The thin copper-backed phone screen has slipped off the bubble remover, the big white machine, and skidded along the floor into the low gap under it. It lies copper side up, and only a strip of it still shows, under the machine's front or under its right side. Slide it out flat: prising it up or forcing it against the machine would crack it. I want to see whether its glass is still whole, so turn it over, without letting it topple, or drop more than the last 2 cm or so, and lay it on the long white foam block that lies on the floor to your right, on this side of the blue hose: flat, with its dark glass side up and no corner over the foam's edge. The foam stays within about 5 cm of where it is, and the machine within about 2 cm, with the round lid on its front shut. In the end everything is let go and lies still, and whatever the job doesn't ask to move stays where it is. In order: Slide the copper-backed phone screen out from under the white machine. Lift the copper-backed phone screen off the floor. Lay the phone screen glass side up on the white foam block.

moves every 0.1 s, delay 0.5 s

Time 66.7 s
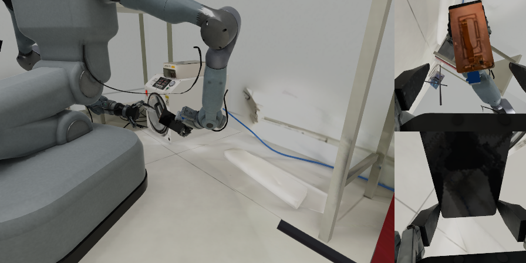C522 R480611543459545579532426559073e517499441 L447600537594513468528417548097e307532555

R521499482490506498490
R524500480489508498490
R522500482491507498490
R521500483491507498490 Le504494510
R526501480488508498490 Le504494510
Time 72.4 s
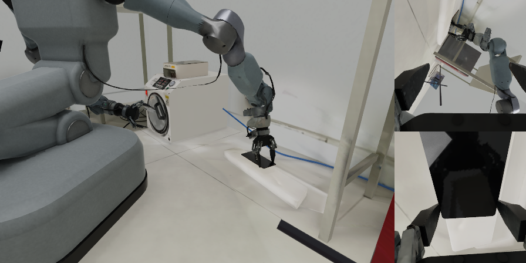C522 R574636485516595472588499548073e518505453 L446601537594513469528417548097e311526564

R500507500
R501505499
R501504499
R501504500
R500503500
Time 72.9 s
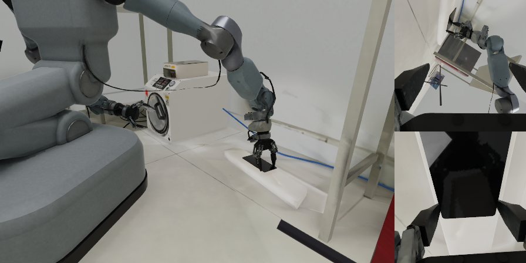C522 R576640486516595472588499547073e517509457 L446601537594513469528417548097e311526564

hold
hold
hold
R501500500500500500515
R501499500500501500515
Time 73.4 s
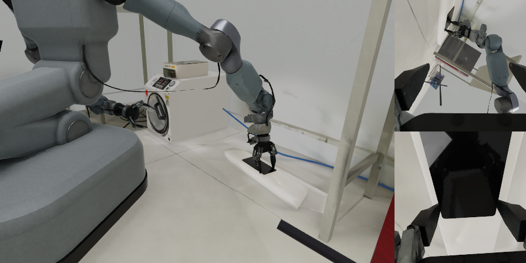C522 R576643486516595472588499547073e516511458 L446601537594513469528417548097e311526564

R500498500500501500512
R499498500
R499489500
R499480499
R500469501
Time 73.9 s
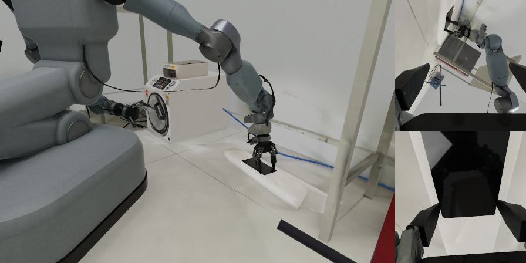C522 R576643486516595472588499547078e516511458 L446601537594513469528417548097e311526564

R498463503
R498459503
R497458503
R497475503
R497493503
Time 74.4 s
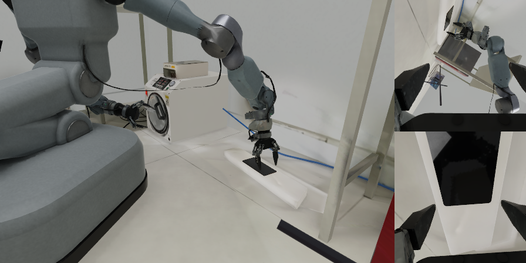C522 R576637485516594471589499546086e517506455 L446601537594513469528417548097e311526564

R496502501
R498501500
hold
hold
hold
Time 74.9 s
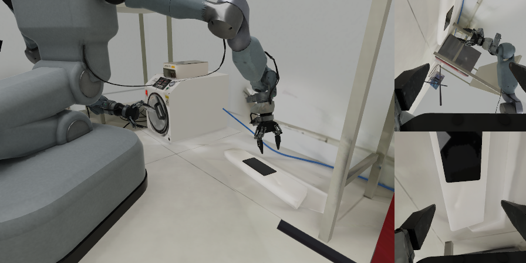C522 R577620486516595472588499547086e521493448 L446601537594513469528417548097e311526564

hold
hold
hold
hold
hold
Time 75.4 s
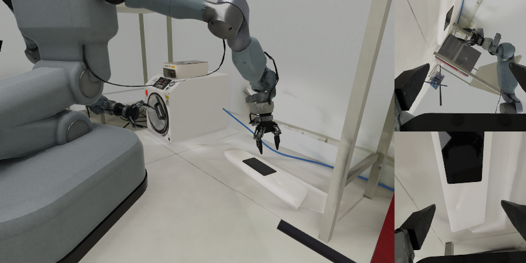C522 R576620486516595472588499547086e521494448 L446601537594513469528417548097e311526564

hold
hold
hold
hold
hold
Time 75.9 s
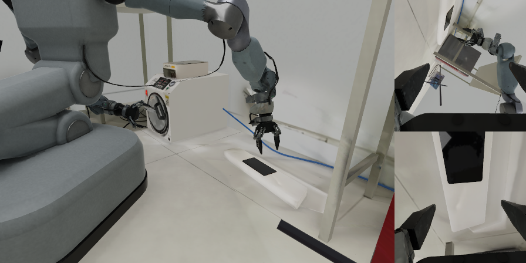C522 R576621486516595472588499547086e521494448 L446601537594513469528417548097e311526564

done
